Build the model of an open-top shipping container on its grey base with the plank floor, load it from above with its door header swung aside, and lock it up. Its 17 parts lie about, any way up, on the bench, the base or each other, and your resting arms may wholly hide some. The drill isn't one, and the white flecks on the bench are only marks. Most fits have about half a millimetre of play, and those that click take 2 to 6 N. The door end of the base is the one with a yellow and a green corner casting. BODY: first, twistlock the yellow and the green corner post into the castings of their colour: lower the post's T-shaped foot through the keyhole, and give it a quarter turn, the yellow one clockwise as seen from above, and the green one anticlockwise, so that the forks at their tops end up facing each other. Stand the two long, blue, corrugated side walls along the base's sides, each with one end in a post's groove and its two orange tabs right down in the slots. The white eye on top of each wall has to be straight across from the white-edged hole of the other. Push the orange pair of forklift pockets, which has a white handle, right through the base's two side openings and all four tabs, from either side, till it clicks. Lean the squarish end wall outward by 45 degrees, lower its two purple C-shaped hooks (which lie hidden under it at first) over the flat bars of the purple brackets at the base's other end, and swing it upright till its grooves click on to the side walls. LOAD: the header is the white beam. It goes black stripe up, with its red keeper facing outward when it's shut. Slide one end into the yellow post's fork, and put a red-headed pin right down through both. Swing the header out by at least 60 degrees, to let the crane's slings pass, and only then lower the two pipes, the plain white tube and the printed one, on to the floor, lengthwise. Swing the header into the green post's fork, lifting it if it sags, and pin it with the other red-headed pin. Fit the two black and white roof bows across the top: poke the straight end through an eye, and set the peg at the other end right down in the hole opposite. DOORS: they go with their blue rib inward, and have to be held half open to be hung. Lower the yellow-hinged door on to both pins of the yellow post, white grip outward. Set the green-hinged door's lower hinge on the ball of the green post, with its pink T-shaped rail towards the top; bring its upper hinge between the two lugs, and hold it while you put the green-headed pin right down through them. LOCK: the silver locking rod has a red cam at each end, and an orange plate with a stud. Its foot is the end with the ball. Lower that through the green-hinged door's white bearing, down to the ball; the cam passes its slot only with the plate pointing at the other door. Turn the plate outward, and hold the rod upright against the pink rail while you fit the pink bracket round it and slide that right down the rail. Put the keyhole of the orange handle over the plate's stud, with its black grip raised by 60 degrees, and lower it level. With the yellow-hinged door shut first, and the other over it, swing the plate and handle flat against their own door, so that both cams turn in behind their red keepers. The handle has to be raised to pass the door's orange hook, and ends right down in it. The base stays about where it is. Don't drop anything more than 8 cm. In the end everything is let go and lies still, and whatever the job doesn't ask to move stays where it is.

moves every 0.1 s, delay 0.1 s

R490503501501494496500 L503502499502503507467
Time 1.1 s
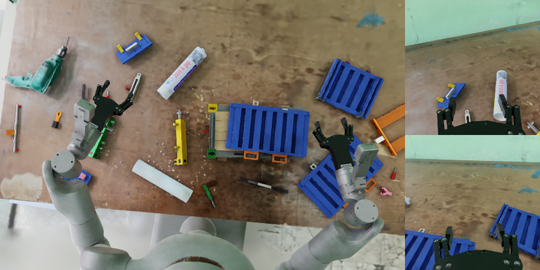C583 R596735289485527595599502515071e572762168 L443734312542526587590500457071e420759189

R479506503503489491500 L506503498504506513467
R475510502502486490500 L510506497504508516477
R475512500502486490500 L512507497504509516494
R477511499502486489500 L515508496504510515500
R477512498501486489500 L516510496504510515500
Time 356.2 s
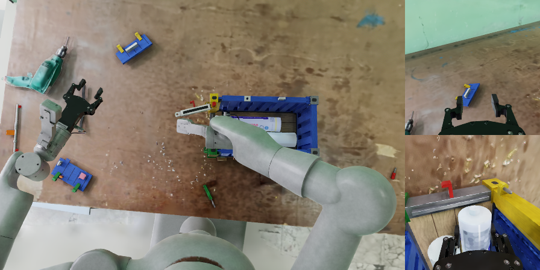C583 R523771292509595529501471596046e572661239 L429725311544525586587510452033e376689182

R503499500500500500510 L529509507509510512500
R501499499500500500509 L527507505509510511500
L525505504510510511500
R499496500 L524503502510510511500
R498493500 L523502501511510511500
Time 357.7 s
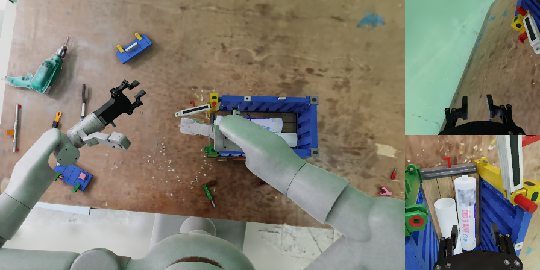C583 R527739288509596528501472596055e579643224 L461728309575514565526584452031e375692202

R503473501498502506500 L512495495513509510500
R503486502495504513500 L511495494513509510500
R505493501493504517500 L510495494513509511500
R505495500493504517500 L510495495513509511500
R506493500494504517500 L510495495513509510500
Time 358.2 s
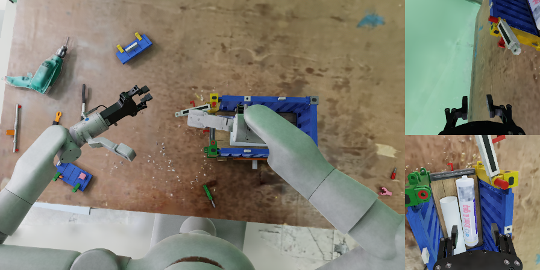C583 R528732288491598520510481598055e587643219 L466727306581516556504595468031e376692204

R507492499494503517500e534520494 L510495495513509510500
R508490500494503518500e534522492 L510496495513509510500
R507489500495503519500 L510495495513509510500
R510486500496503518500 L509496496512509511500
R511483500496502518500 L509496496513509511500
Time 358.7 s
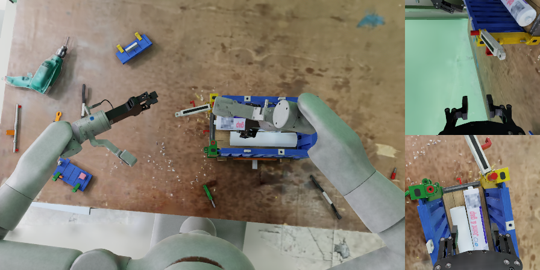C583 R531727287462592511517495598055e601651214 L471727303586521546481598490031e376692207

R515481501496502518500 L509497497513510510500
R518480500497502518500 L510496497512510510500
R524477499498502518500 L509496498512509510500
R528476497498502517500 L509496498512509510500
R521484499499502511500 L506497499508506506500
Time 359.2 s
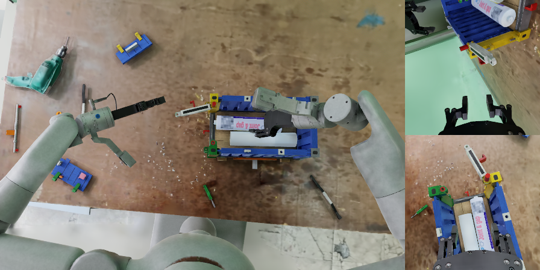C583 R540716286436576507518506598055e612658208 L476727301589530536463592515031e377692212

R510494501499502505500e507509495 L507496499508506506500
L508498498511508509500
L511496498513510510500
L511496499512510511500
L511496499512511511500
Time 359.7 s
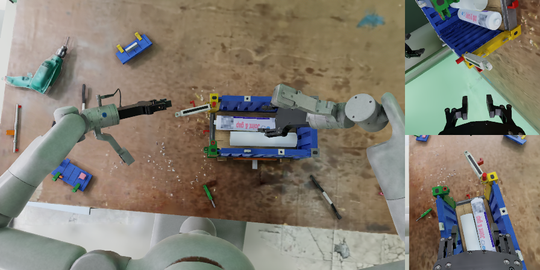C583 R543715286433574508519508598055e615661205 L480727299588538528453581536031e379692216

L511496500512511511500
L511496500512510510500
L511496500512510510500
L511496499511511510500
L512496499511511510500
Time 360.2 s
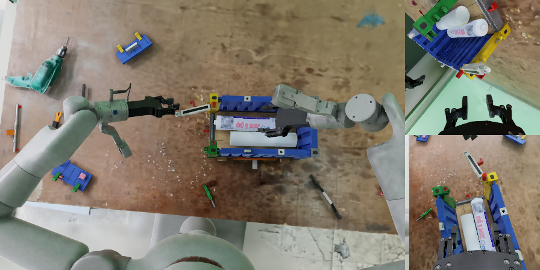C583 R543715286433574508519508598055e615661205 L485728299584551520448561560031e382691224

L512496500511511511500
L512496500511511511500
L512496500511511511500
L512496499511511511500
L512496500511512511500
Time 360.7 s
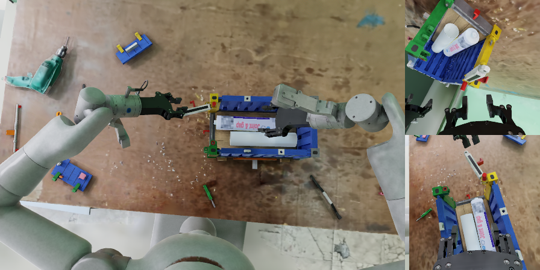C583 R543715286433574508520508598055e615662205 L491728298575564515452538579031e387687232

L512497500510512511500
L512497499510511511500e514481515
L511498499509511511500e515478513
L506498500506507507500
L505498501505506506500
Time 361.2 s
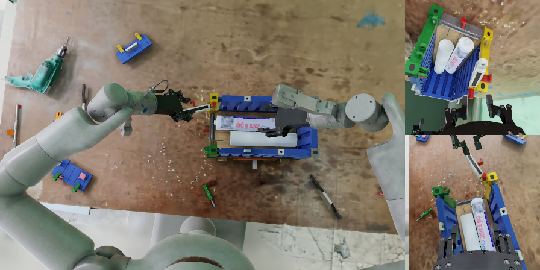C583 R543715286433574508520508598055e615662205 L496728297565575512463518591031e394680240

L505500500506507507500
L508498499507507508500
L506499500506507508500e512481506
L507499499506507508500e513478505
L505499501507507508500
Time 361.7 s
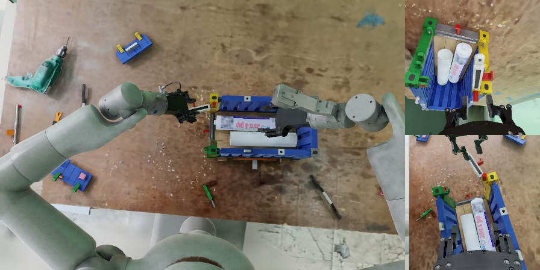C583 R543715286433574508520508598055e615662205 L499728297556582512473505596031e399675243

L504499500504505505500
L502499500
L500498502
L499498501
hold
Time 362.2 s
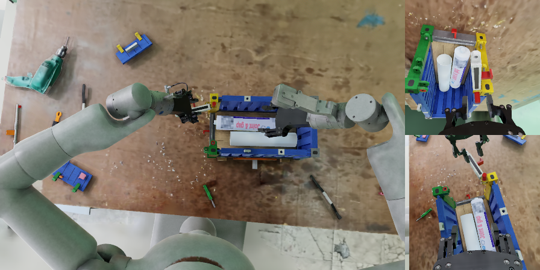C583 R543715286433574508520508598055e615662205 L500728297553584512477500597031e402672245

hold
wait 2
L506509502500500501500
L512517503499499502500
L510514501
L508513501e509496505
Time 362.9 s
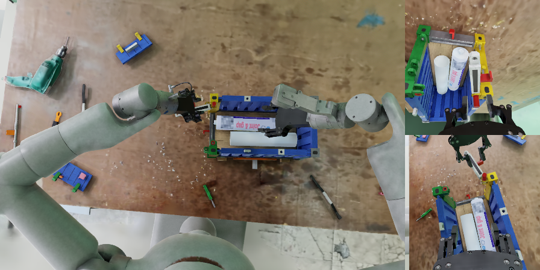C583 R543715286433574508520508598055e615662205 L503732297551585512476500597031e404672247

L508513502e508495504
L506511502
L505508502
L506509501
L505510500
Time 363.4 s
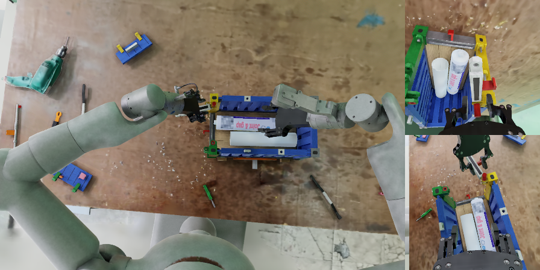C583 R543715286433574508520508598055e615662205 L506737298551585512476500597031e407671248

L505508501
L504507501e506495502
L504506500e505494502
L502504502
L502502501
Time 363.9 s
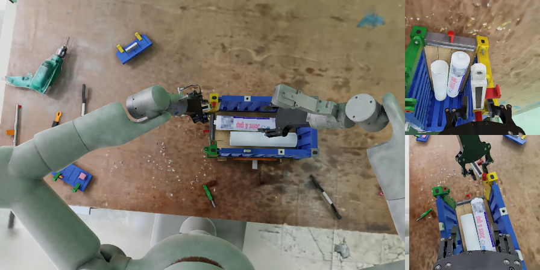C583 R543715286433574508520508598055e615662205 L507740299551585512476501597031e409671249

L502502501
L501502500500500500486
L501502500500500500486
L501501500500500500490
hold
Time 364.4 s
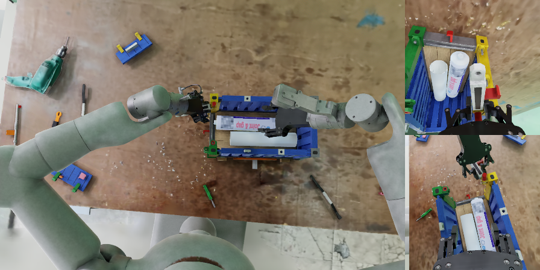C583 R543715286433574508520508598055e615662205 L507740299551585512476500597017e409671250

hold
hold
hold
L501501500500500500483
L501502500500500500483
L500501500500500500485
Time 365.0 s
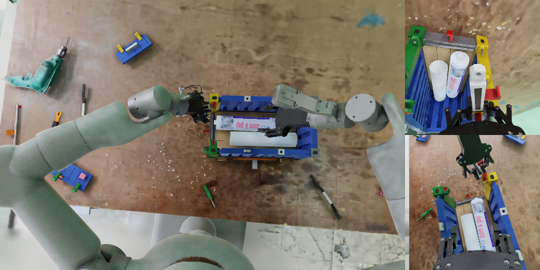C583 R543715286433574508520508598055e615662205 L508741299551585512476500597016e409671250

L500501500500500500485
L500501500500500500485
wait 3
L501501499500493502490
L501500498500486503490
L502500497500485502490
L502500497500485501490e503493499
L502500498501484500490e504488498
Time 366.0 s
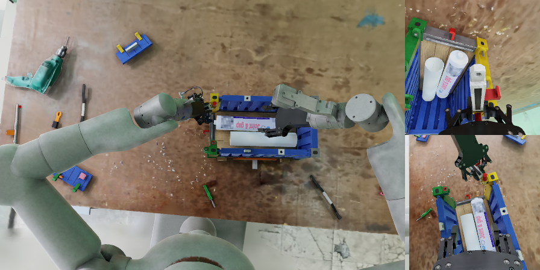C583 R543715286433574508520508598055e615662205 L508740298545587522455501589016e410671250

L502500498501484501490
L502500498501485501490
L502500498501485500490
L502500499501484500490
L502500499501484500490
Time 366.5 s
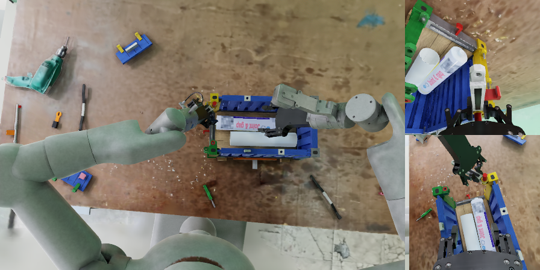C583 R543715286433574508520508598055e615662205 L509740297536587534431501572016e413666250

L502500499501484501490
L502500499501484500490
L503500499501484500490
L503500499500484500490
L503500500500485501490
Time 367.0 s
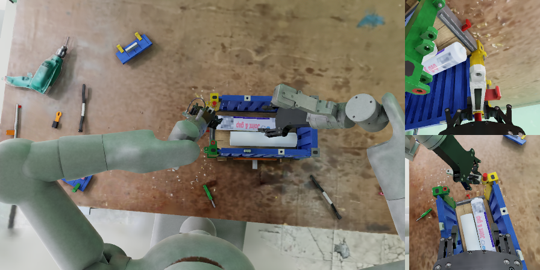C583 R543715286433574508520508598055e615662205 L510740296524587544412500548016e420662252

L503500500500485501490
L503500500501484500490
L503500500501484500490
L502500500500491500490e516488499
Le508489497
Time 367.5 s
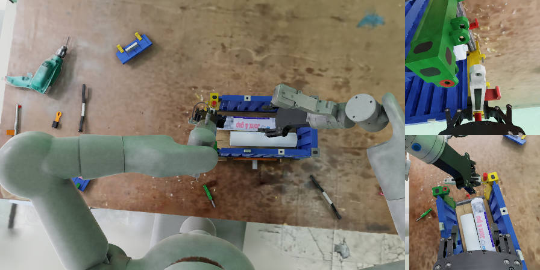C583 R543715286433574508520508598055e615662205 L511740295512587548403500524016e428659254

hold
hold
hold
L500500500500498500490
L499500499500495500490
L499500499500495500490
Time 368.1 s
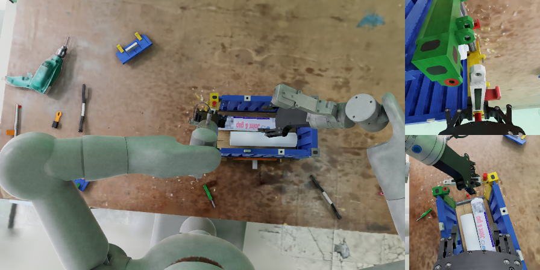C583 R543715286433574508520508598055e615662205 L511741295511587549402500521016e431657253

L500500500500497500490e509488495
L501500500500497500490e511485493
L500500500500497501490
L500500500500497500490
L500500500500497500490
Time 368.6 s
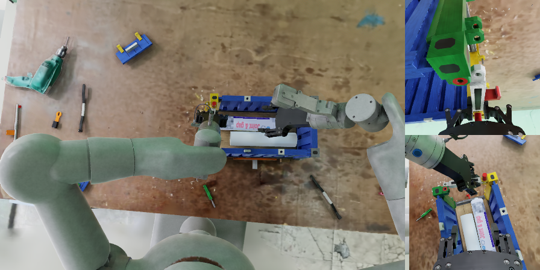C583 R543715286433574508520508598055e615662205 L511741295508587549401501514016e435652251

L500500500500497500490e509490495
L500500500500497500490e511488494
L500500501501497501490
L500500500500497501490
L500500500500497500490
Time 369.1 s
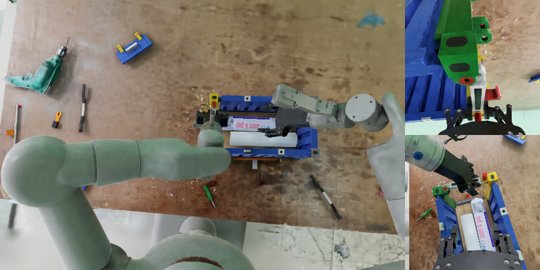C583 R543715286433574508520508598055e615662205 L512741295505587549400500509016e438650250

L500500500500496500490
L500500500500496500490e510491495
L501500500500497500490e511490494
L500500501501497501490
L500500500500497500490
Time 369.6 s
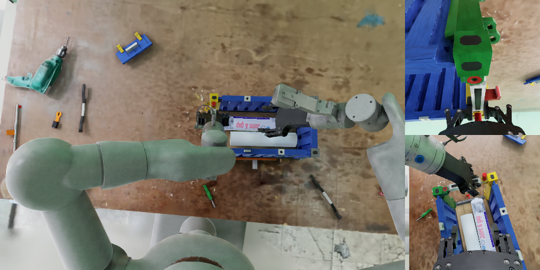C583 R543715286433574508520508598055e615662205 L512741295502587550400500503016e441648249

hold
Le503497498
Le503497498
hold
hold
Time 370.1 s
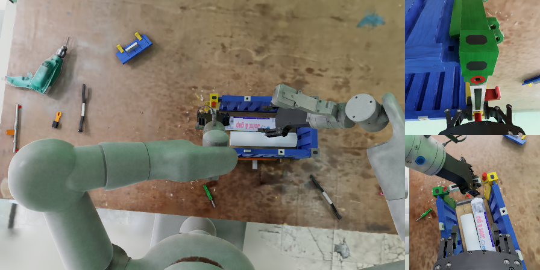C583 R543715286433574508520508598055e615662205 L512741295501587550400501501016e443647249

hold
L500501501500500501490
L501501501500500502490
hold
hold
hold
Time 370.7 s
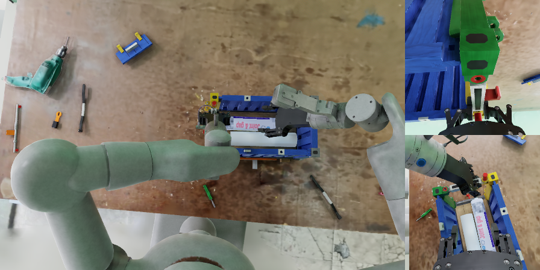C583 R543715286433574508520508598055e615662205 L512740295500587550400499502016e444647249

hold
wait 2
R503501511502506504469 L500500499
R507501522504512509469 L499499499
R515503524504515510478 L499499499500500500515
R520504523504515510494 L500499500500500500515
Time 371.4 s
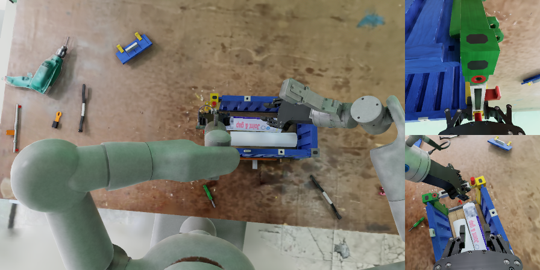C583 R546715294428567521533506594026e617665203 L512741295500587550400499502016e444647248

R526505520504515509500 L500499500500500500513e504494496
R530506518503515508500 Le504494495
R522504512502510505500 L501498501
R524506509502509504500e508516489 L501498499
R530506511502511504500e509518487 L501496498
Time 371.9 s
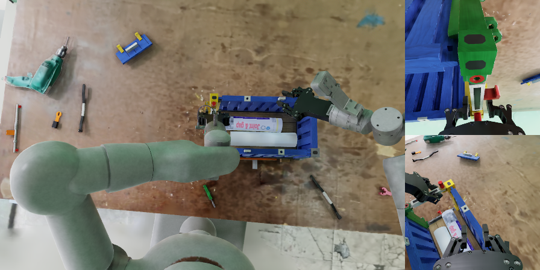C583 R558716302428556540551505586025e623673196 L512740295500587550400499502029e444645247

R532507510501512504500 L501495497
R532507509501511503500 L501492495
R534506508502512502500 L500489494
R537507507502512502500 L500487493
R536508504502511501500 L501485492e501486487
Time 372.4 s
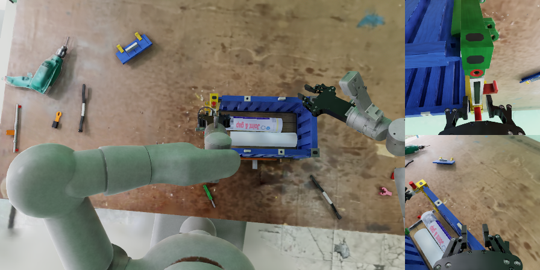C583 R577720307436551558569505572025e626679189 L512736292500587549400499501029e443643245

R537508504501512500500 L501483491e501484484
R537508503501511500500 L500482492
R536507501501510499500 L496485493497498497500
R538508500501511498500 L493486494494496493500
R537507499502511498500e503513484 L490486496493494492500e479494490
